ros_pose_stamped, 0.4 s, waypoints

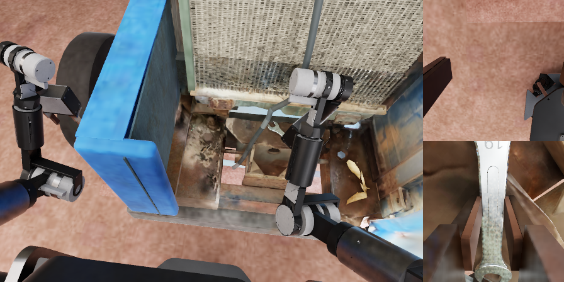R 508 -245 16, 10 11 -99, -74 68 0, 14. L 495 461 18, 2 0 -100, -3 -100 0, 74. Camera 61 -46 772, 48 6 -87, 11 -99 0
right_pose: {position: {x: 0.5077, y: -0.2451, z: 0.0163}, orientation: {x: -0.401, y: 0.913, z: 0.030, w: 0.069}}
right_gripper: {position: 0.0143}
left_pose: {position: {x: 0.4946, y: 0.4615, z: 0.0177}, orientation: {x: 1.000, y: -0.013, z: 0.010, w: 0.002}}
left_gripper: {position: 0.0740}

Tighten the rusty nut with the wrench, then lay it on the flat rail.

right_gripper: {position: 0.0000}
